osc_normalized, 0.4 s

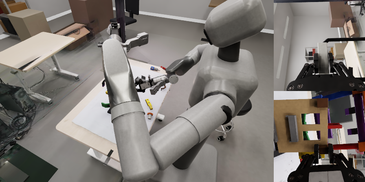R 426 -23 187, 81 51 -29, 39 -11 91, 18. L 483 38 584, 51 -86 -1, -1 1 -100, 18. Camera 95 614 844, 32 -65 -69, -90 -44 0

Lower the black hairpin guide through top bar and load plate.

[0.029, 0.039, -0.188, -0.101, -0.261, -0.139, 1.00, 0.000, 0.000, 0.000, 0.000, 0.000, 0.000, 1.00]
